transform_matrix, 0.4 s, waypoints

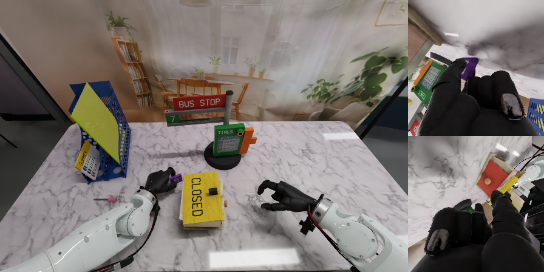R 339 -207 125, -3 97 -24, -98 2 17, 37, tips 13 -113 201, 16 -163 199, -3 -121 122, 12 -123 89, 27 -118 103. L 468 111 22, 33 -78 -53, 91 41 -4, 19, tips -9 125 213, -17 150 198, -22 118 121, -8 119 114, 8 117 107. Camera 90 -12 704, 68 0 -73, 0 -100 0
right matrix: -0.172 -0.985 -0.027 0.339 -0.242 0.015 0.970 -0.207 -0.955 0.173 -0.241 0.125; gripper: 0.037; thumb: 0.013 -0.113 0.201; index: 0.016 -0.163 0.199; middle: -0.003 -0.121 0.122; ring: 0.012 -0.123 0.089; little: 0.027 -0.118 0.103
left matrix: -0.248 0.912 0.326 0.468 0.470 0.408 -0.783 0.111 -0.847 -0.041 -0.530 0.022; gripper: 0.019; thumb: -0.009 0.125 0.213; index: -0.017 0.150 0.198; middle: -0.022 0.118 0.121; ring: -0.008 0.119 0.114; little: 0.008 0.117 0.107

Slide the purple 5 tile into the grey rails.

right matrix: -0.172 -0.985 -0.026 0.339 -0.242 0.017 0.970 -0.207 -0.955 0.173 -0.241 0.125; gripper: 0.040; thumb: 0.013 -0.114 0.200; index: 0.017 -0.162 0.199
left matrix: -0.241 0.913 0.330 0.469 0.470 0.408 -0.783 0.111 -0.849 -0.034 -0.527 0.023; gripper: 0.000; thumb: -0.004 0.132 0.210; index: -0.014 0.146 0.195
